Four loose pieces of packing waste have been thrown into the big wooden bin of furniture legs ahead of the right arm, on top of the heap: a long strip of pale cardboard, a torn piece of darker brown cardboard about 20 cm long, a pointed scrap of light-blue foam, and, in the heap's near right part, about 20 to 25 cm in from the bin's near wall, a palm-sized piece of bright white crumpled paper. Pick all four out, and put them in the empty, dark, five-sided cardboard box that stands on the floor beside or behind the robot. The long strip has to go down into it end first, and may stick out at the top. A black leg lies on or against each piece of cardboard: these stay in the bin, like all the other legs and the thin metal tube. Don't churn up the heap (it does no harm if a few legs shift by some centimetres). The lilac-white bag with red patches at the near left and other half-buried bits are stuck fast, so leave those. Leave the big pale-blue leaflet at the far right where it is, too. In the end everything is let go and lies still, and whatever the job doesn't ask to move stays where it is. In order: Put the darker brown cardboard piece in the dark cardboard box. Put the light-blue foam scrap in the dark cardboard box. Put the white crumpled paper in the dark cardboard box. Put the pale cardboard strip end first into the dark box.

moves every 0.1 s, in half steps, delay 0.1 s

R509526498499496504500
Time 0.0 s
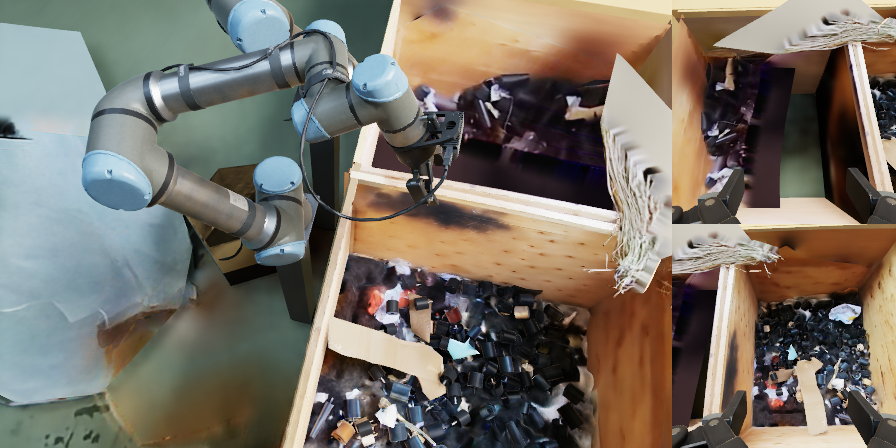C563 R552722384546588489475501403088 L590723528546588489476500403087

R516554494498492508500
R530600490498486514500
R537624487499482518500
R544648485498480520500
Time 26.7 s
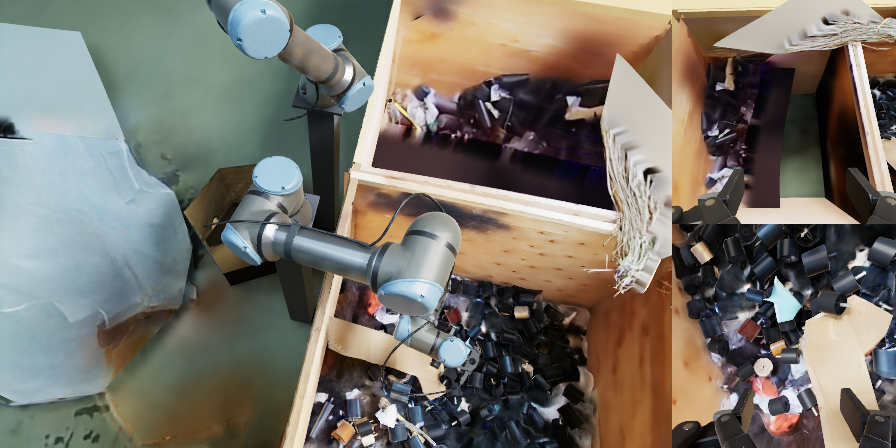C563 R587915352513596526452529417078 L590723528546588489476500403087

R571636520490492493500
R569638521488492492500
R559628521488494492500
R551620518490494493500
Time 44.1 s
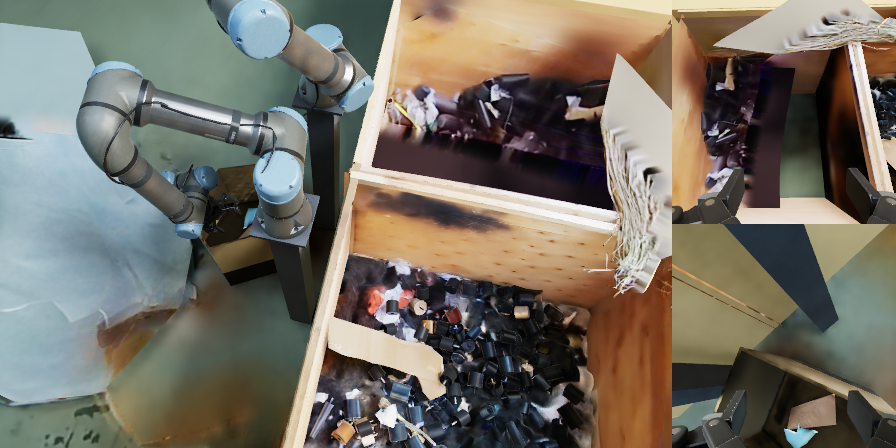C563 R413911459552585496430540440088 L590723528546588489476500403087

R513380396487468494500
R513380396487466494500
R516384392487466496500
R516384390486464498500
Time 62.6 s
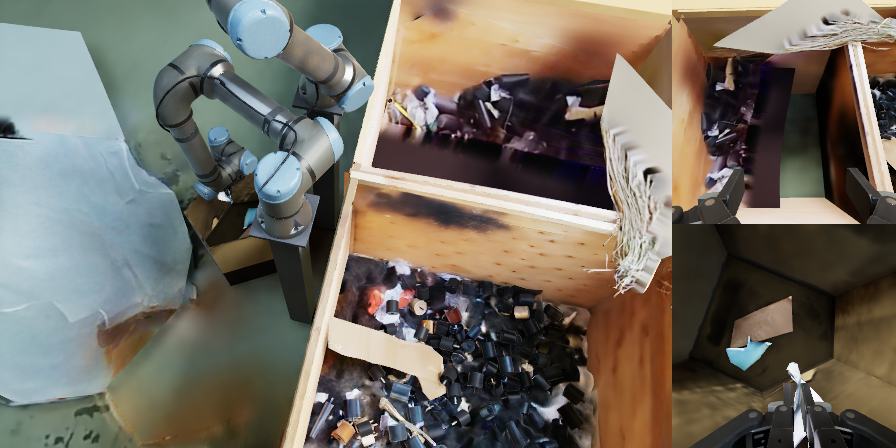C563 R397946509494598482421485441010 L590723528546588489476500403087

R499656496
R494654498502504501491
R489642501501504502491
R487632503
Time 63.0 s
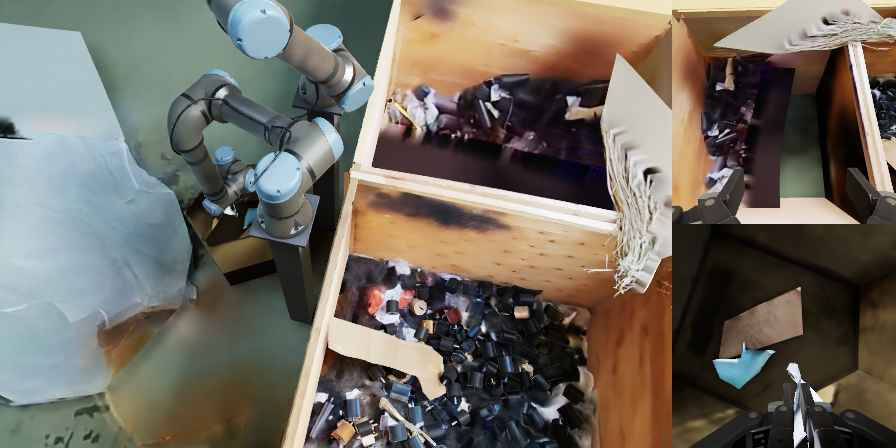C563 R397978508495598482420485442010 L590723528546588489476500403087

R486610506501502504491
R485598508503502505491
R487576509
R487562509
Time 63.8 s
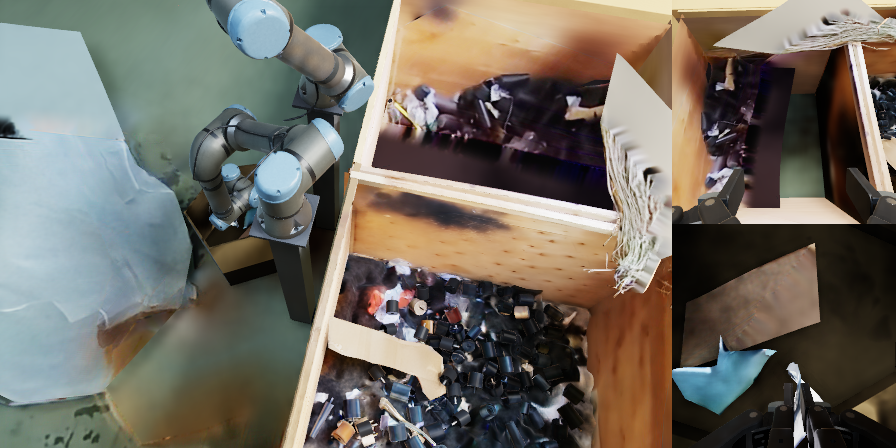C563 R393999510491598484419483444010 L590723528546588489476500403087

R498498499500500500540
R498500499500500500529
R499482498502496501517
R501464496502492501505
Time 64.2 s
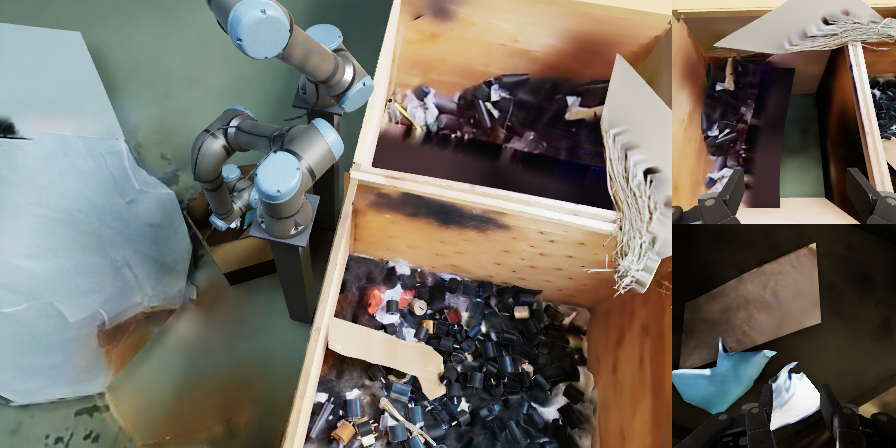C563 R393999510491598484418483445045 L590723528546588489476500403087

R509432484502486499500
R508412477501482496500
R514386458498474493500
R514374450496470491500
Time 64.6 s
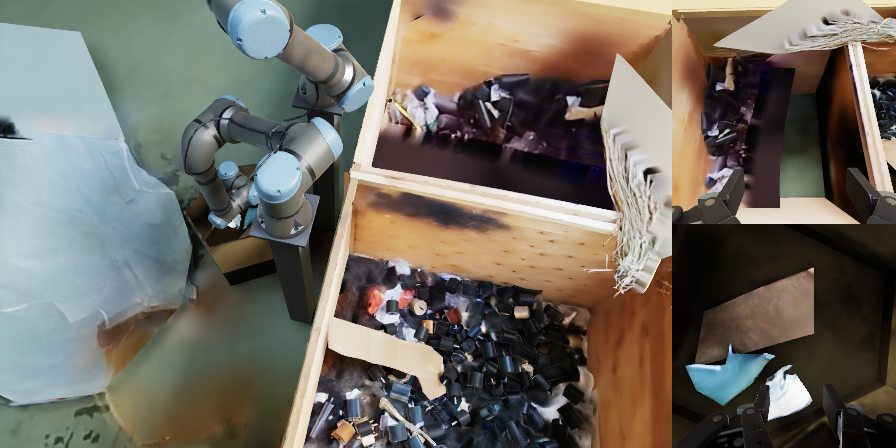C563 R395994507494598484424485437051 L590723528546588489476500403087

R515366440495468488500
R513368437496468486500
R512372435494468486500
R514376435494468486500
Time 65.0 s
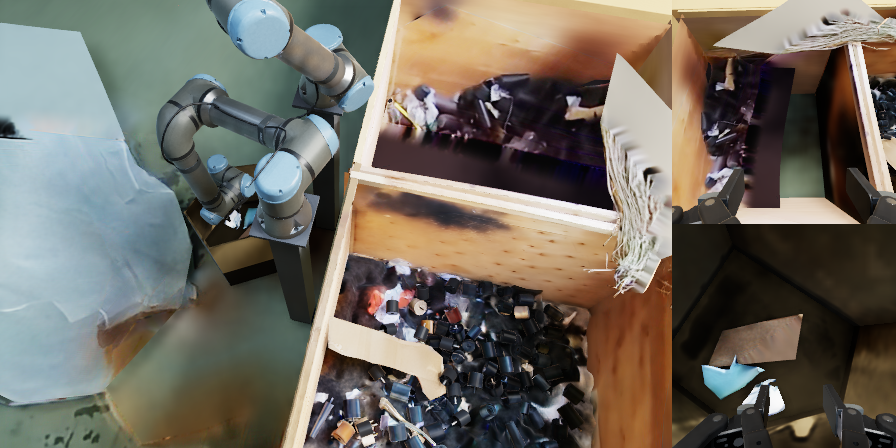C563 R399971496506598480436488424051 L590723528546588489476500403087

R512394443495474488500
R512408451495476488500
R508434465496484491500
R506448472498486493500
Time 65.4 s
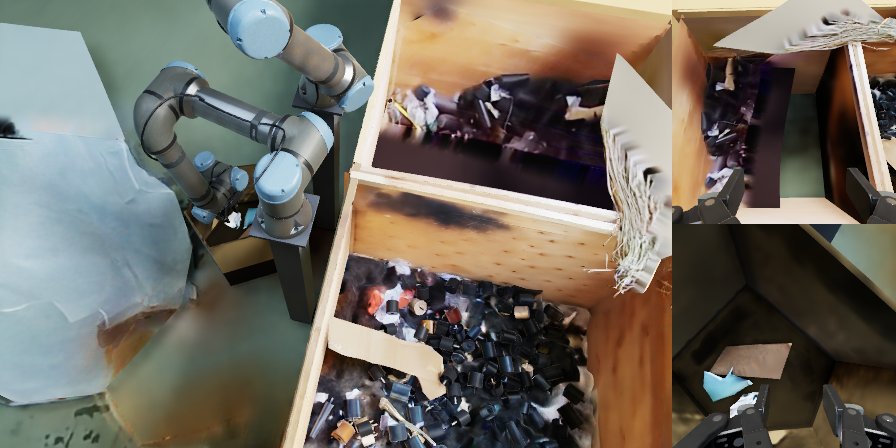C563 R401952486517596479449490415051 L590723528546588489476500403087

R502476486501494498500
R500488494
hold
hold
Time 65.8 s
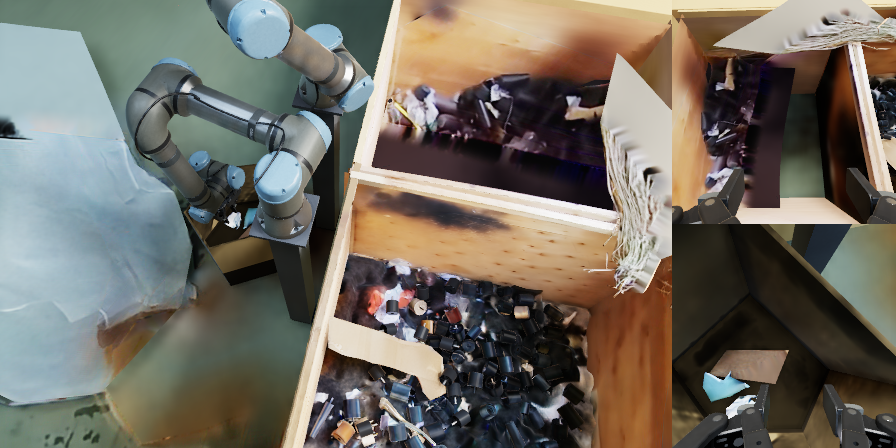C563 R402948483519596479452491413051 L590723528546588489476500403087

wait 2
R501476488499494498500
R503452474497488495500
R511414447494476490500
R517396432494470486500
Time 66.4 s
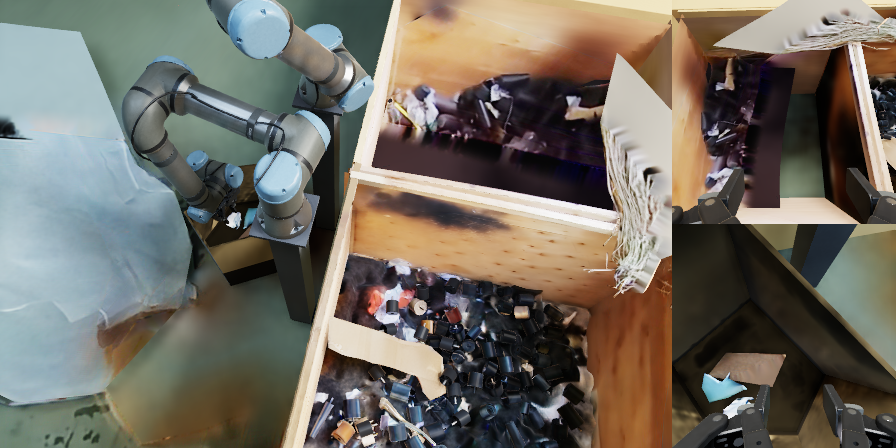C563 R402942480523595479456491410051 L590723528546588489476500403087

R523380417492464483500
R526378414492464483500
R530376409492462483500
R530376409495462482500
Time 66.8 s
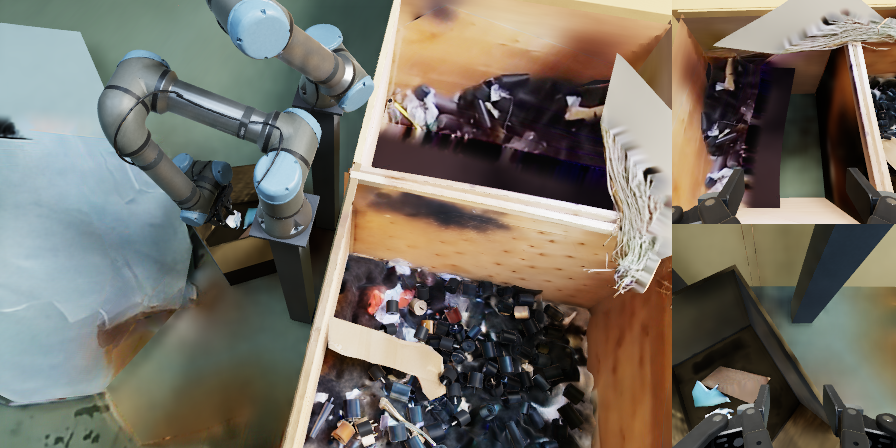C563 R407921465536591481476490404051 L590723528546588489476500403087

R530380407495460482500
R531380405494460484500
R535382404492460483500
R535382404494460484500
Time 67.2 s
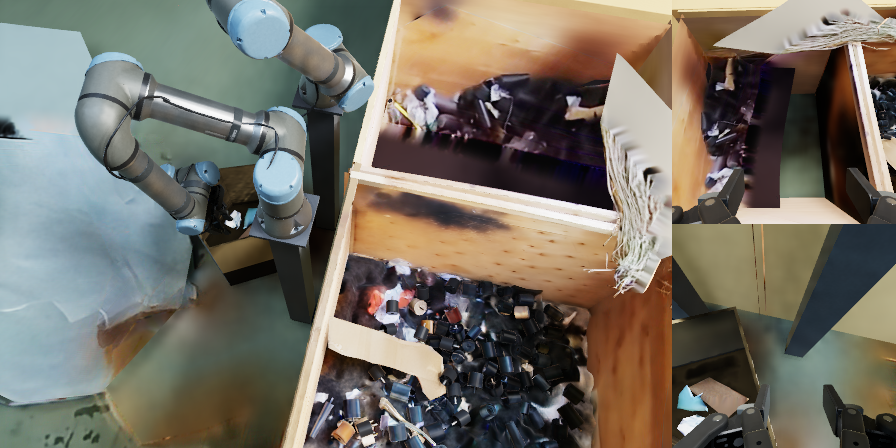C563 R412899448550586489499488401051 L590723528546588489476500403087

R538386403494458484500
R541386399494458486500
R543390398494456486500
R545392396496456484500
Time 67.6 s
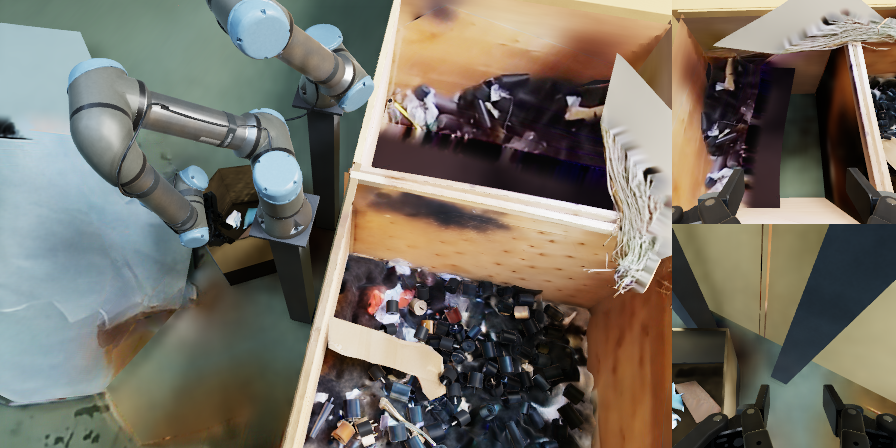C563 R420878431560580500524483404051 L590723528546588489476500403087

R550398396496454484500
R554400395496454484500
R563404395496452484500
R567406394498452485500
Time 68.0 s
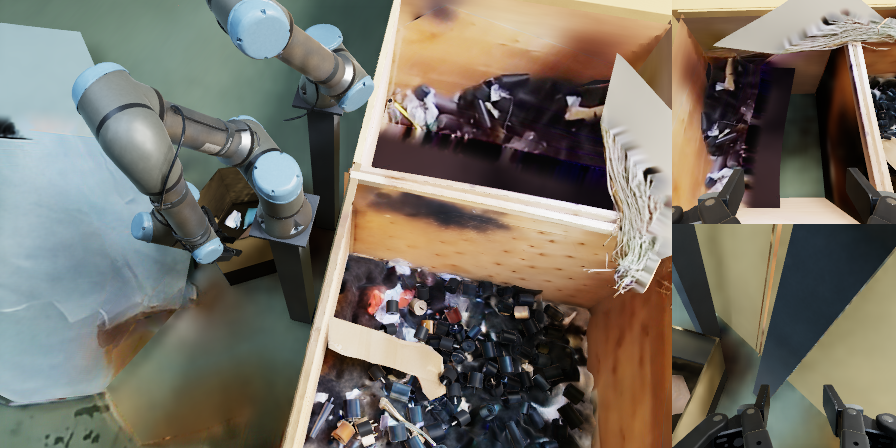C563 R429859412565574517548477415051 L590723528546588489476500403087

R578412399499452483500
R583414403499452483500
R590416407499452483500
R596416410499452483500
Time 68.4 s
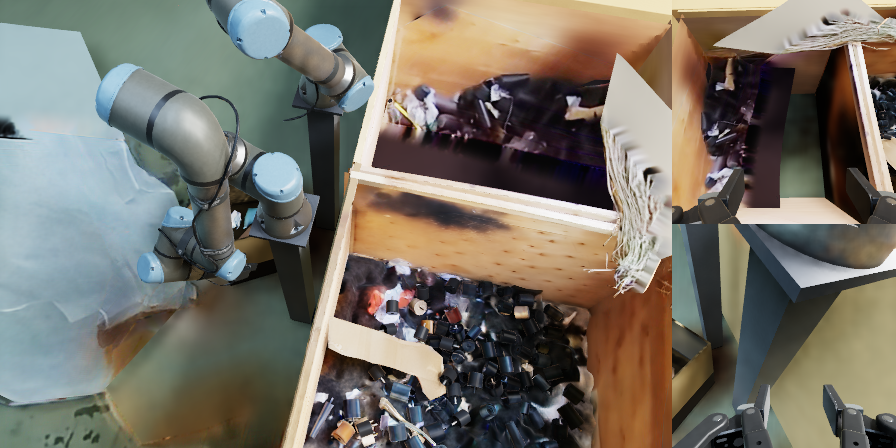C563 R441845396565568534566471431051 L590723528546588489476500403087

R602420416500452484500
R607420420502452484500
R612422425502454484500
R614424426502454484500
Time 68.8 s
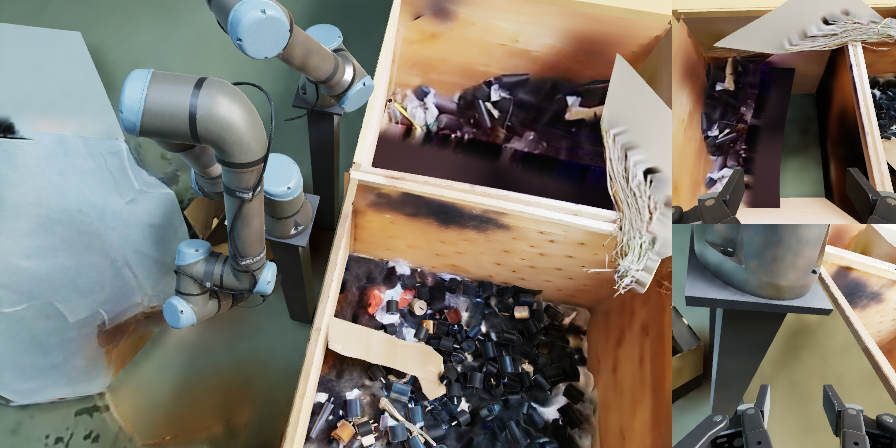C563 R461829379557561556582463457051 L590723528546588489476500403087

R619428429502454484500
R621432430502454484500
R626444434504454485500
R630454435504454485500
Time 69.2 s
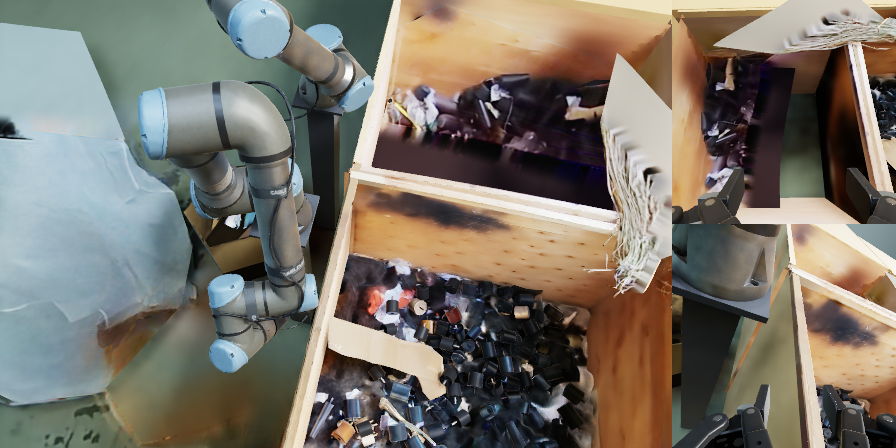C563 R483816366544555571587455481051 L590723528546588489476500403087

R630480437504454485500
R627500440505456483500
R611538446507458483500
R601560451507460483500
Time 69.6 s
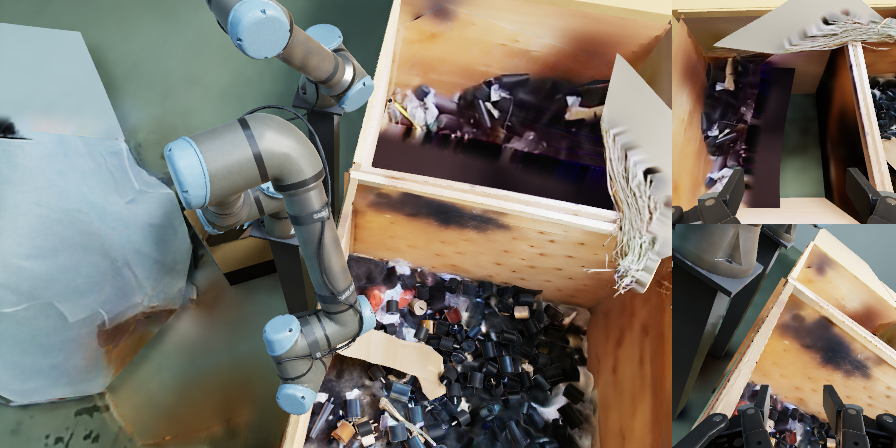C563 R506813355527549583584446504051 L590723528546588489476500403087

R582596459509462482500
R571616460510462480500
R553638465512466478500
R542644468512470478500
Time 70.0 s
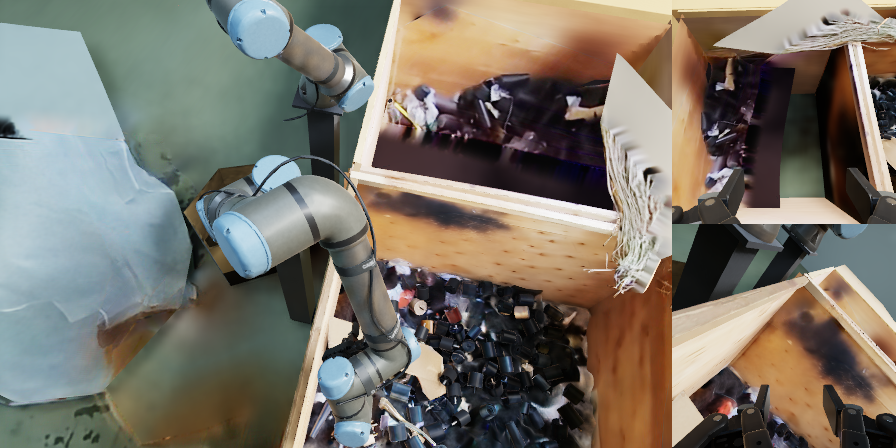C563 R519827348513543590576437519051 L590723528546588489476500403087

R526650474512476478500
R519652476513478477500
R507654481513480477500
R501654482513482475500
